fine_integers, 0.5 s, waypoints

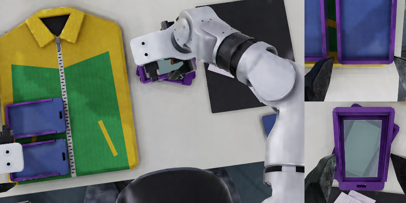R 314 -42 43, -3 27 -96, 99 13 1, 66. L 158 273 38, 0 -35 -94, -100 0 0, 72. Camera 93 17 987, 15 -2 -99, -14 -99 0
31377,-4160,4339,-19326,-21979,-2737,6626,15793,27265,3849,20287,-20199,3706,7215

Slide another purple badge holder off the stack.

28092,-4310,5474,-19750,-21718,-2629,5162,16309,24691,6153,19981,-20451,3706,7182
